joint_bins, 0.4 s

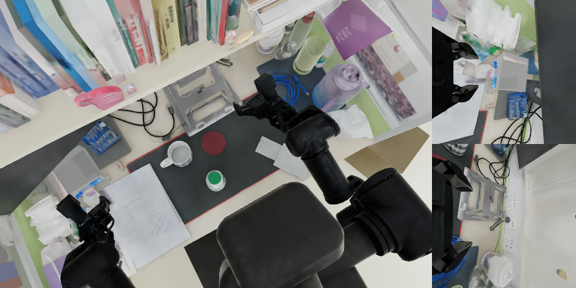R joints 14 -8 1 -123 -6 55 6, 446 -215 145, 78 16 -61, 16 -99 -5, 107. L joints 18 16 21 -118 32 69 12, 358 401 81, 55 14 -83, 24 -97 0, 65. Camera 168 48 1154, 17 -9 -98, -48 -88 0

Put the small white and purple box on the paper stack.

128 128 128 128 128 128 128 255 117 126 130 134 130 133 133 159
